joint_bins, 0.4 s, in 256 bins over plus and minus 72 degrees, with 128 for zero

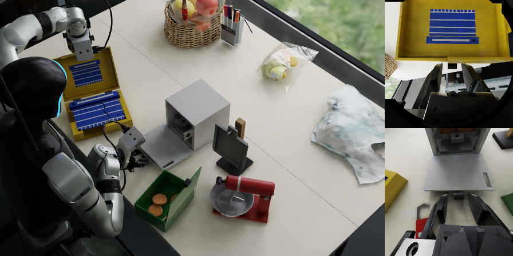R joints -21 -17 47 -26 64 34 -80, 261 -27 22, 77 -1 -64, -1 -100 0, 39. L joints -121 80 -129 28 -8 -22 -68, 309 348 149, 11 32 -94, -94 34 0, 37. Camera -203 -794 1200, 42 49 -76, 77 -64 0

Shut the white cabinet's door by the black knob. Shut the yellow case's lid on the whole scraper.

128 128 128 128 128 128 128 17 128 128 129 127 129 129 127 19
